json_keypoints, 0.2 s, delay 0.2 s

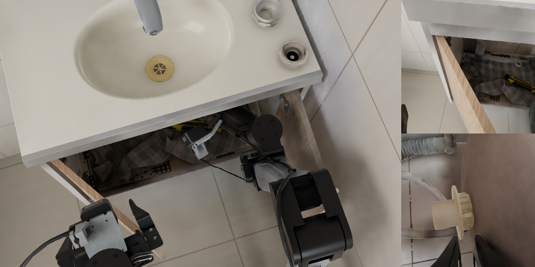R 435 -6 344, 68 71 20, -14 -14 98, 14. L 189 176 459, 83 17 -53, 21 -98 2, 98. Camera 43 52 1245, 31 -7 -95, -22 -98 0
{"right": {"points": [353.1, -90.8, 320.1, 436.9, -3.6, 327.4, 432.3, -8.5, 360.4]}, "left": {"points": [88.9, 155.0, 522.2, 201.2, 117.9, 459.7, 175.9, 233.4, 457.5]}}

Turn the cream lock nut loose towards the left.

{"right": {"points": [367.8, -82.6, 319.0, 449.3, 6.7, 327.1, 444.9, 1.5, 359.8]}, "left": {"points": [89.2, 155.0, 522.1, 201.5, 117.8, 459.6, 176.2, 233.2, 457.4]}}
